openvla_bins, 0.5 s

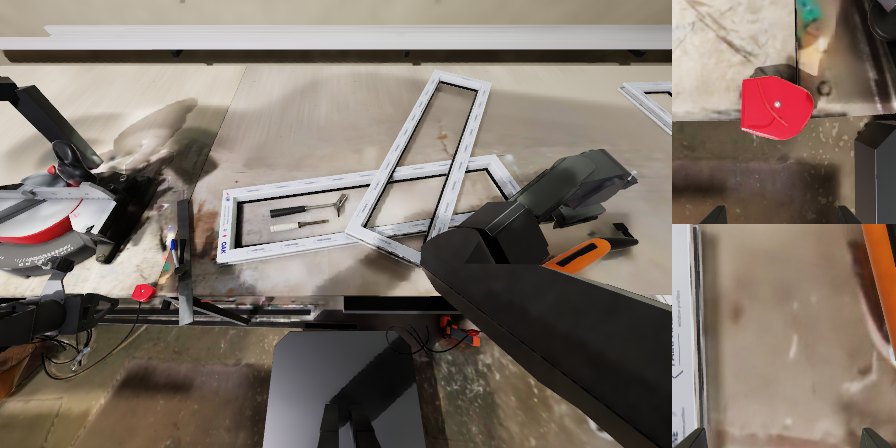R 523 -22 546, 33 42 84, 16 86 -49, 59. L -514 176 494, 1 11 99, 100 1 -1, 43. Base. Camera 626, 0 -50 -87

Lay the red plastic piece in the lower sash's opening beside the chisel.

128 128 128 128 128 128 153 128 128 136 128 128 129 111 128 128 128
